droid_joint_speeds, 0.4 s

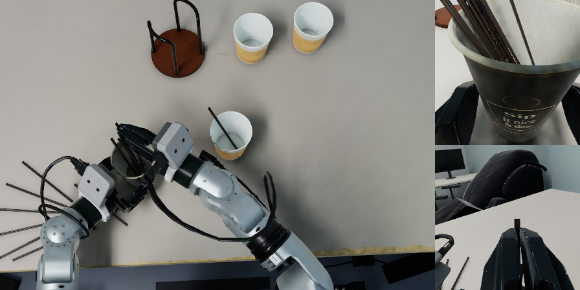R joints -46 -11 38 15 36 6 12, 354 128 155, 52 85 8, 86 -51 -9, 3. L joints -11 21 3 2 -10 10 -43, 328 124 41, 74 -63 -26, -65 -76 1, 61. Camera 65 -18 939, 32 0 -95, 1 -100 0

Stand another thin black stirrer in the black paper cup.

[0.11, -0.01, 0.06, 0.06, -0.10, -0.17, 0.02, 1.00, 0.00, 0.00, 0.00, 0.00, 0.00, 0.00, 0.00, 0.29]
